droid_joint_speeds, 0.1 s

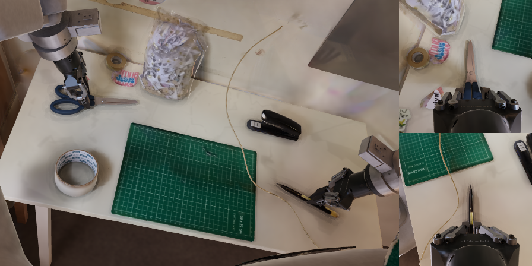R joints -117 -26 26 109 65 -11 -13, 320 -366 19, 18 26 -95, 82 -57 0, 9. L joints -23 -69 108 -54 -63 6 48, 592 107 20, 0 -35 -94, -100 2 0, 35. Camera 7 191 846, 48 -32 -81, -18 -95 27

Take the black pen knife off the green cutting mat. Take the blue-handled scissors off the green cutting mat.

[-0.06, 0.00, 0.03, -0.02, 0.00, 0.01, 0.01, 1.00, 0.02, -0.01, 0.00, 0.02, 0.00, 0.00, 0.01, 1.00]
